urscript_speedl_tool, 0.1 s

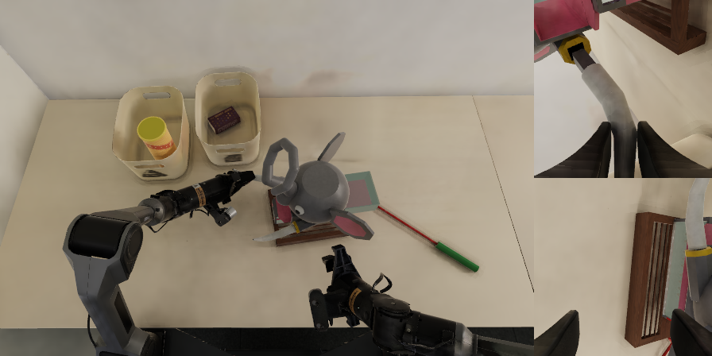R 127 759 125, -26 83 49, -20 -54 82, 60. L -60 805 375, 80 33 50, -43 90 10, 17. Camera 915, -1 91 42, 100 1 0

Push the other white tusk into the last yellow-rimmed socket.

speedl(in_tool([0.000, 0.000, 0.000, 0.00, 0.00, 0.00]), a=5) # right
rq_move(95) # right
speedl(in_tool([0.008, -0.003, 0.005, 0.00, 0.00, 0.00]), a=5) # left
rq_move(249) # left
